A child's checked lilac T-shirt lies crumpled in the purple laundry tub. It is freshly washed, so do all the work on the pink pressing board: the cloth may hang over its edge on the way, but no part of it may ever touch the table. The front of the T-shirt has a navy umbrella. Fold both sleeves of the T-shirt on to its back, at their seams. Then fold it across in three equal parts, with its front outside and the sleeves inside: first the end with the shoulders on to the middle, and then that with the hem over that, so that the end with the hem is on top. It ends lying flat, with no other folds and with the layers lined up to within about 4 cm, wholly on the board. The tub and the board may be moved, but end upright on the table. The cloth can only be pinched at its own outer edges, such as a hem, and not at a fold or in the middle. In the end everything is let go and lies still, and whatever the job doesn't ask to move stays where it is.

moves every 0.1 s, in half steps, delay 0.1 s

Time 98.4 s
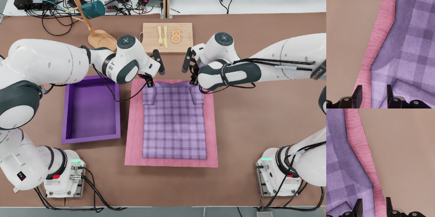C569 R537733377480598506529500596035e613597303 L484731374519598506529500404037e405599301

R498506490 L522520509
R498504490 L522518509
R500504492 L522518509
R501504493 L520518508
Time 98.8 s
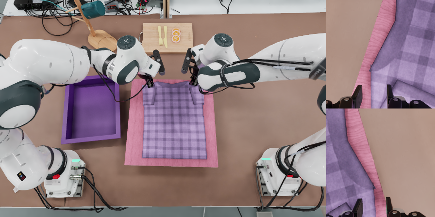C569 R537734376480598506529500596035e612598303 L484732375519598506529500404037e406599301

R501502496 L516514507
L511508505
L504504501
L497504497
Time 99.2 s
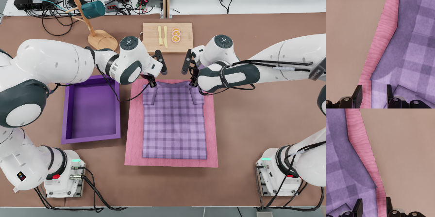C569 R537734375480598506530500595035e612598303 L487734376520598507530500405037e408601303

L493504496
L493502496
L493502496
L493502496
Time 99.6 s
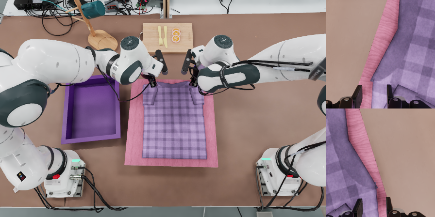C569 R537734375480598506530500595035e612598303 L487734376520598507531500405037e408601303

L493502496
L493502496
L493502496
L493502496
L493502496
L494502497
R500498500500500500464 L494502497500500500464
R500498500500500500464 L494502497500500500464
R500498500500500500466 L494502497500500500464
R500498500500500500481 L491502497499500501480
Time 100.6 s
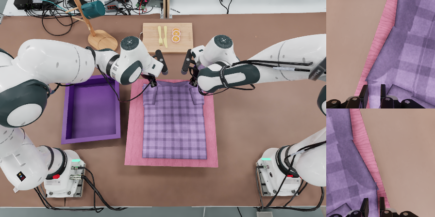C569 R537734375480598506530500595015e612598303 L487734376520598507531500405016e408601303

R500498500500500500488 L494500500500500500489
R500498500500500500488 L496498502500500500489
R500498500500500500488 L496498502500500500489
L496498502
